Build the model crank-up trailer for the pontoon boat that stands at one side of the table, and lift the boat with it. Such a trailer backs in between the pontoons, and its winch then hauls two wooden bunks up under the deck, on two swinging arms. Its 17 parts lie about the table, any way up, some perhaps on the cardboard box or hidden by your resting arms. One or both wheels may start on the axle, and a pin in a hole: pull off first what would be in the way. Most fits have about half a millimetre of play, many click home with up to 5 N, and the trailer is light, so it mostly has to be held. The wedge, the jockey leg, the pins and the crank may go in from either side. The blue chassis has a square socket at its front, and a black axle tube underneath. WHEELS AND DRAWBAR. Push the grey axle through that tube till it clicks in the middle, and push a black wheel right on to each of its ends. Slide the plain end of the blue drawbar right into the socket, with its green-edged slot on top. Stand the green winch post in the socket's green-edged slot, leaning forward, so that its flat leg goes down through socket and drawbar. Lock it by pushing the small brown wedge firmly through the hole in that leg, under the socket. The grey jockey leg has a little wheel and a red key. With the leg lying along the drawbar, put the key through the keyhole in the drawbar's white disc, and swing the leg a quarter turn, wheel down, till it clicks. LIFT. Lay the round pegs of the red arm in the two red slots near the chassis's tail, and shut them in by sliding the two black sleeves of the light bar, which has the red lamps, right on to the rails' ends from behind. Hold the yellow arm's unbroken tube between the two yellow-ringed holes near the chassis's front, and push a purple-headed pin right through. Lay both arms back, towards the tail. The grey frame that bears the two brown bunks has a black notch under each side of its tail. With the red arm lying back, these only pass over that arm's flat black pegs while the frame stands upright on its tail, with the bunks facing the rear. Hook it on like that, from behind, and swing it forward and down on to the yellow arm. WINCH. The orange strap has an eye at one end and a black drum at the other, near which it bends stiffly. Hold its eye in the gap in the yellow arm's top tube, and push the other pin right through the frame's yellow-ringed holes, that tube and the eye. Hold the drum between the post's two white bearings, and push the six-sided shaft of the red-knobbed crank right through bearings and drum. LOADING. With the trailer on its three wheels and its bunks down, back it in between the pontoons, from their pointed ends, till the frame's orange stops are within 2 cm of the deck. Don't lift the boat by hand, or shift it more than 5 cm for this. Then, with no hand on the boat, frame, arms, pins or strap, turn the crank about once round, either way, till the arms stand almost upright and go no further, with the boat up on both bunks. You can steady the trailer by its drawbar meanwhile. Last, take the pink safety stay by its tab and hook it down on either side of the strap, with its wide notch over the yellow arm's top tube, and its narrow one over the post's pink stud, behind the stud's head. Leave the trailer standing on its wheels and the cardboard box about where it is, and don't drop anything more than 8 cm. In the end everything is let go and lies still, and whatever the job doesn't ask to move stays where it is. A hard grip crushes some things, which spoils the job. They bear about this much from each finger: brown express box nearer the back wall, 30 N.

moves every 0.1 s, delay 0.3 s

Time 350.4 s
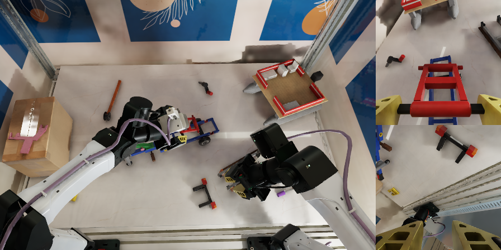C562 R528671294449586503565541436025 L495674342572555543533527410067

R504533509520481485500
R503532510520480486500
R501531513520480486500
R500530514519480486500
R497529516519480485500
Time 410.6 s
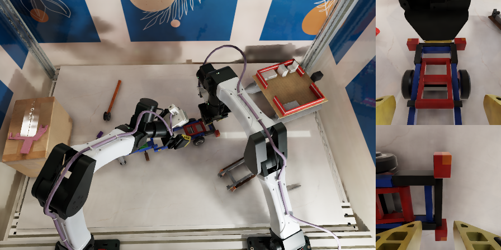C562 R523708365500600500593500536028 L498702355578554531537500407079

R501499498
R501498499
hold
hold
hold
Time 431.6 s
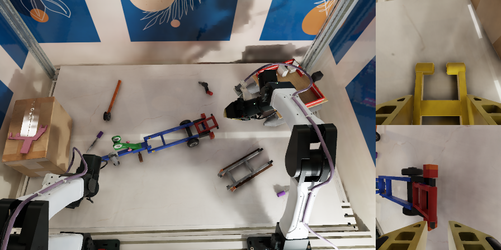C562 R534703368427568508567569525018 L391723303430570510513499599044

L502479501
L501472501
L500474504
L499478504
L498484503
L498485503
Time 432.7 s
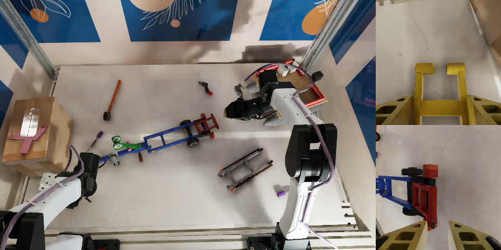C562 R534703368427568508567569525018 L392719302432573509513499599044

L498497500
L498497500
L498498501
L499499501
hold
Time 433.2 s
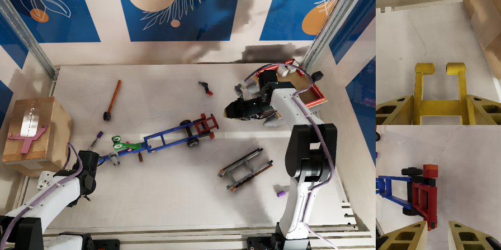C562 R534703368427568508567569525018 L392717302431572510513499599044

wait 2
R505494498499502500500 L506498504502504501490
R510487496497503500500 L513496506503508502490
R504482490492506501500 L521493508505513503490
R498478485486508502500 L525493507505516504490
R492476480481511503540 L527493503505518506490
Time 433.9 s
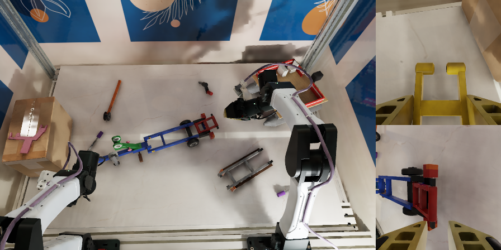C562 R534703368427568508567569525018 L392716303430571511515499599044

R489475477477513503540 L528494500504519507490
R485474474475513504526 L528494500505520507490
R484474472474514504507 L527493501506519507490
R484475472473514504500 L526492502506519508490
R485476472472515504500 L526492504506519508490
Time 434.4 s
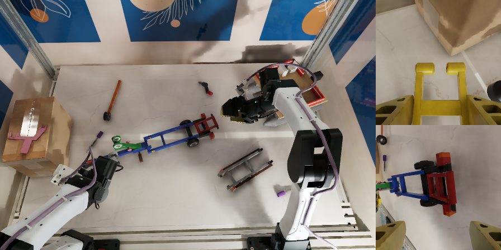C562 R532695363427568505568573508059 L405711309433565537542491590044

R485478471471515504500 L527492504506520508490
R485479471470515504500 L527492505507521508490
R485478471470515504500 L530491508508522508490
R485478471470515504500 L531490510509522507490
R485478471470515504500 L533489512509522507490
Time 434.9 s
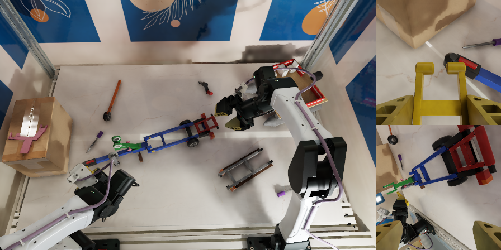C562 R525686354424565498564574477064 L418706311443555561567489573044

R485478471470515504500 L535488512510522506490
R485478472470515503500 L537488513510523505490
R485478473470515503500 L538488513510524505490
R486479475472514503500 L539486514510524504490
R488480476473513503500 L542484514510525504490
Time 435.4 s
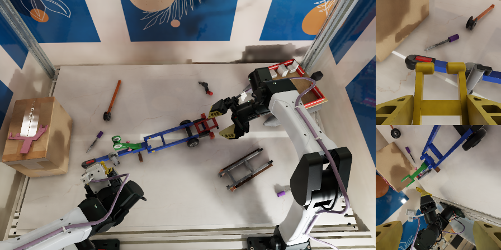C562 R519677344421560492555565447064 L430702314459544580587492549044

R490484481476511503500 L544483514510526504490
R492488484479510502500 L547483514510528503490
R495494490484507501500 L548483514510529502490
R498497494489505501500 L550481514510530501490
R499499498493503501500 L551480513510531501490
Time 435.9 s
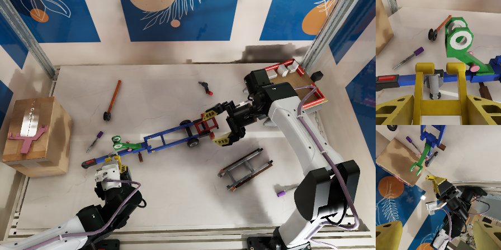C562 R514668335417555489543550425064 L441698318479533592597500522044

R500500499495502501500 L552479512511532500490
R500499499497501501500 L551478511511532500490
R500499500497501501500 L551478510511533500490
L552474508512533499490
L553472507513534499490
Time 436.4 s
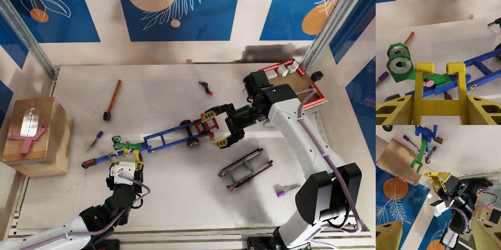C562 R513667333416553487540543419064 L455694322505526596599509492044

L555468507513534499490
L557463507514535498490
L558458507515535497490
L557460505516536497490
L555462503515536498490
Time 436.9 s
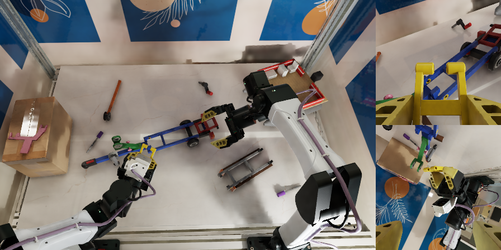C562 R512667333416552487539542418064 L467693326532525591591519463044

L554463502515536498490
L553462500515535498490
L549465498514533498490
L540470495513528497490
L534474494511525497490
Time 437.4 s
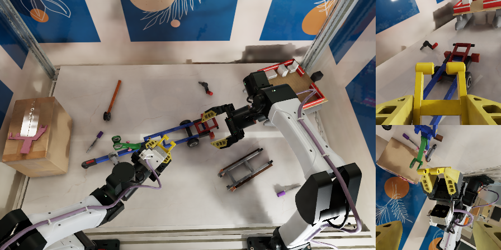C562 R513667333416552487539541418064 L482687331559522578573528438044

L529479494509522497490
L526479496509520497490
L523482496508518497490
L519486495506516498490
L517488494505515498490
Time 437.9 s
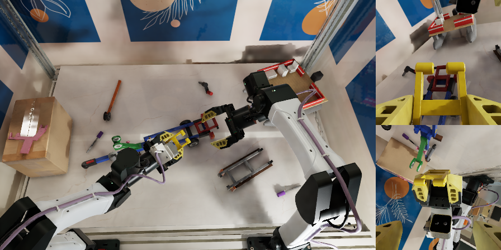C562 R513667333416552486539541418064 L493681332575517564556535425044

L517489495505514498490
L517490496505514498490
L516491496504513498490
L512491495503512498490
L510491495503510497490
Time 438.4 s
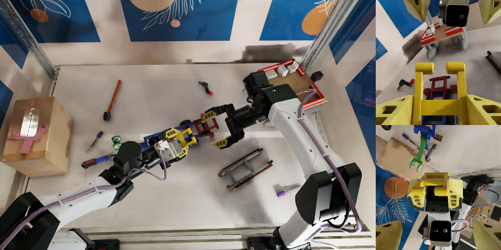C562 R513667333416552486539541418064 L497678333581516556547539421044

L508493495503509497490
L508493495503508496490
L508493495503507496490
L508493496503507496490
L507490496503507496490
